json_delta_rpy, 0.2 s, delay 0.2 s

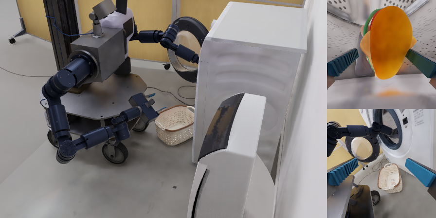R 382 -76 452, 34 93 -15, 76 -37 -53, 92. L 766 249 327, 69 -7 -72, -10 -99 0, 91. Camera 917 -1474 1426, -28 78 -56, 94 34 0

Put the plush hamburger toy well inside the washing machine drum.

{"right": {"grip": 0.99}, "left": {"position": {"x": 0.2, "y": -0.3, "z": 0.3}}}
